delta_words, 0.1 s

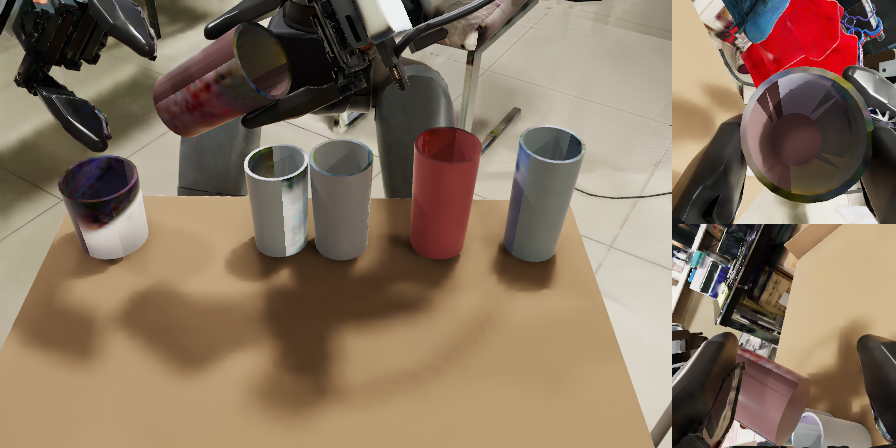R -152 259 435, 61 27 -75, -57 81 -16, 65. L -65 248 449, -90 27 -34, -41 -78 47, 56. Camera 374, 0 66 76, 100 1 0

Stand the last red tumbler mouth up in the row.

R left 15 up 1 near 4 tipnear 3 cw 3 tipleft 8 open 1 L left 12 down 1 away 8 tipnear 6 cw 5 tipright 9 close 40
